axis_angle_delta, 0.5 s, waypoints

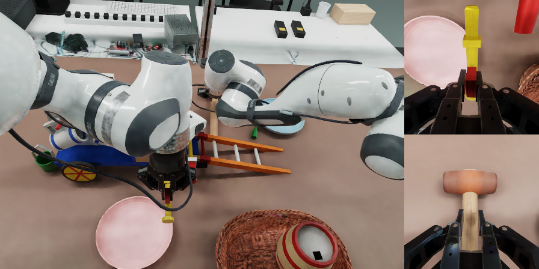R 678 -12 57, 52 -14 -85, -12 -99 10, 23. L 210 177 160, -15 0 -99, -3 -100 0, 12. Camera -107 182 745, 65 -14 -75, -9 -99 10

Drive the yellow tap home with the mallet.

right position: 0.1 0.2 -0.2; rotation: -0.40 -0.13 -0.91 0.3; gripper: 2.3
left position: 0.0 0.3 -0.3; rotation: 0.41 0.66 0.63 1.5; gripper: 0.0
